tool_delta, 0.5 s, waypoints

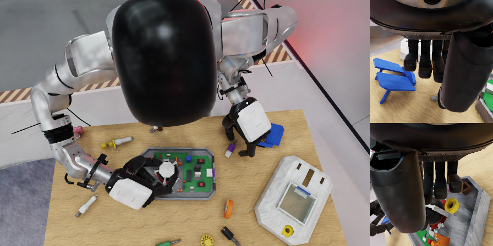R -56 660 135, 61 51 61, 70 1 -71, 44, tips 5 82 206, -10 178 199, -14 78 131, -32 80 122, -51 87 115. L 164 679 220, -42 86 -27, -50 3 87, 39, tips -56 -89 194, -71 -177 185, -50 -79 119, -66 -79 108, -83 -84 96. Camera 895, 0 92 40, 100 0 0

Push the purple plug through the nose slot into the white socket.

R500500500500500500476t500500500i500500500m500500500r500500500 L493507498500500493509t500499500i500501500r500500500l500500500
